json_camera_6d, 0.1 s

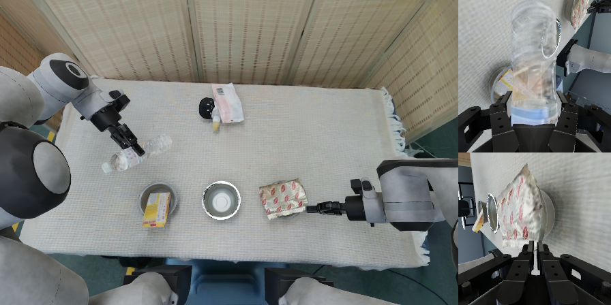R 275 189 789, -83 15 53, 55 35 76, 4. L -290 -1 746, 58 76 29, 57 -12 -81, 52. Camera 875, 1 -38 -92
{"right": {"position": [0.275, 0.189, 0.789], "rotation": [0.071, -0.923, 0.379, 0.548, 0.354, 0.758], "gripper": 0.004}, "left": {"position": [-0.290, -0.001, 0.746], "rotation": [0.586, -0.636, 0.503, 0.568, -0.121, -0.814], "gripper": 0.052}}

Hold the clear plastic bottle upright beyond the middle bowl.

{"right": {"position": [0.275, 0.188, 0.794], "rotation": [0.072, -0.925, 0.372, 0.548, 0.349, 0.761], "gripper": 0.022}, "left": {"position": [-0.268, -0.007, 0.743], "rotation": [0.492, -0.625, 0.606, 0.586, -0.277, -0.762], "gripper": 0.012}}
